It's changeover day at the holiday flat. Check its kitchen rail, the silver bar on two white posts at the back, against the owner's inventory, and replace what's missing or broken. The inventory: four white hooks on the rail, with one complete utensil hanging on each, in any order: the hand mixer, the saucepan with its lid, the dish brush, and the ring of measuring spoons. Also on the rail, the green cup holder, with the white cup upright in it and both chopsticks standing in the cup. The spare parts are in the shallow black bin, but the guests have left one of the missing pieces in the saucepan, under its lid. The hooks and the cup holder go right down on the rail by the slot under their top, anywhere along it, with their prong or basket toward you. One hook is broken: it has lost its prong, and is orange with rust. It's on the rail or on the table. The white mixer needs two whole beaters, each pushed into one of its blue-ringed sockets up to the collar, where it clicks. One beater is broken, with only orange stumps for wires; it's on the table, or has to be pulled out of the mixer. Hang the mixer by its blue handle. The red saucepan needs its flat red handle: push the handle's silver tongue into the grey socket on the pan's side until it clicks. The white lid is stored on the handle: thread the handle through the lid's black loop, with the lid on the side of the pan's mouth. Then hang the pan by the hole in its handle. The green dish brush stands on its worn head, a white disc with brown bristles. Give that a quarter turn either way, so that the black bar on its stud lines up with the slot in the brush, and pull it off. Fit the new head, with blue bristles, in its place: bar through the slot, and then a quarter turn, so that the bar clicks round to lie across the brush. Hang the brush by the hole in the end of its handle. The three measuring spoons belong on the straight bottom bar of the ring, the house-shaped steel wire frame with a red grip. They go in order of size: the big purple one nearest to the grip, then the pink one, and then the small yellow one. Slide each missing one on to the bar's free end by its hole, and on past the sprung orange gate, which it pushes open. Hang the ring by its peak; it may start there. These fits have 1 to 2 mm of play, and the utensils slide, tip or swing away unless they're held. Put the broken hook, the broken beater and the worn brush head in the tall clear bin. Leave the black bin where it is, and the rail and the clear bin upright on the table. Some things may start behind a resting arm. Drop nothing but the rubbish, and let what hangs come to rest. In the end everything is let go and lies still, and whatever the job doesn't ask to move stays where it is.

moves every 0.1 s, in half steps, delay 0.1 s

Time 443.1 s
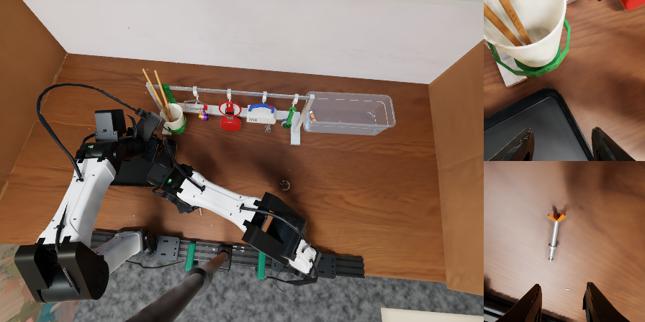C570 R469699287499600500591501542026 L441676334533578553585499447036

R491520495 L503488514504510498500
R499516492 L501490514502506496500
R499514494 L499490514
R499514494 L499492510
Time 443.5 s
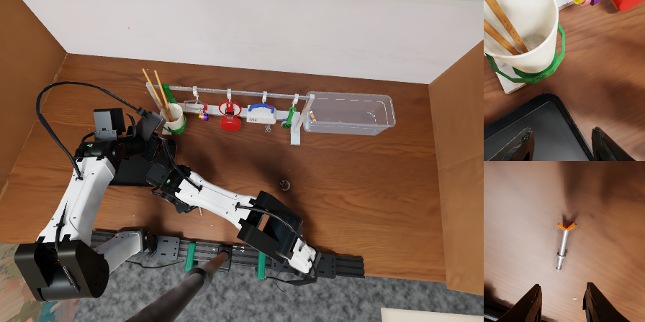C570 R468699287498600500591502542026 L441675335536577552583499445036

R499512494 L501494506
R501508494 L500496502
R502506496 L500500502
R502504498
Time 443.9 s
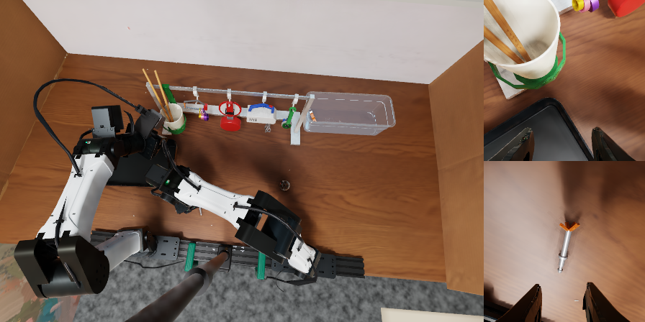C570 R467701287498600499590502543026 L441674336537577552583498444036

R502502498
R502502498
hold
hold
hold
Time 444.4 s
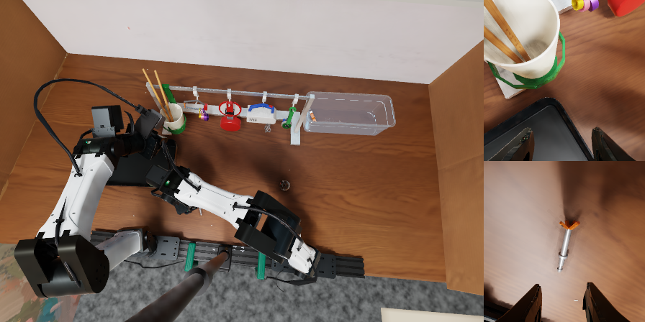C570 R467701287498600499590502543026 L441675336537577552583498444036

hold
R501518512500518500500
R502538520500534500500
R504558520500538500500
R507566515498536498500
R509554513498528496500
